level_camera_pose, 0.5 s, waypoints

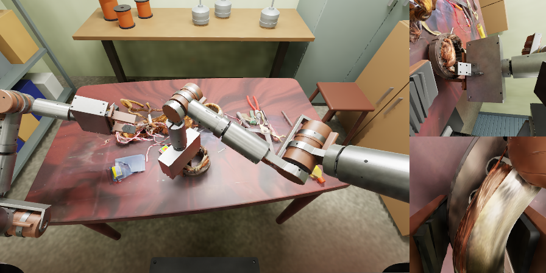R -73 616 332, 1 100 0, 59 -1 81, 33. L -230 456 399, 95 32 1, 31 -92 -26, 72. Base. Head 0 52. Camera 659, 0 79 61, 100 0 0
R482654333501600500559499581033 L443614350595532501531408474072 B500500500 E500500

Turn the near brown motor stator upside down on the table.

R483634331478598498559515580000 L448614348596527502526410465072
